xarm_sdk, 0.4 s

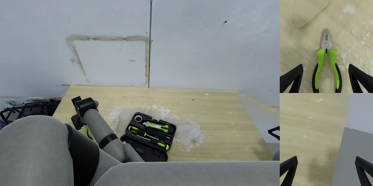R 360 -536 147, 57 9 -82, 17 -99 1, 89. L 466 348 80, 38 27 -88, 56 -83 -1, 70. Base. Camera 65 59 699, 69 1 -72, 0 -100 -2
right.set_servo_cartesian([359.8, -536.0, 147.5, 179.6, -35.2, 10.0])
right.set_gripper_position(842)
left.set_servo_cartesian([465.9, 348.2, 79.6, -179.4, -28.0, 33.9])
left.set_gripper_position(659)
base.move(0.0, 0.0, 0.0)

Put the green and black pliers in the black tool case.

left.set_servo_cartesian([466.0, 348.0, 72.8, -179.5, -27.9, 33.8])
left.set_gripper_position(668)
base.move(-0.1, 0.2, 0.0)
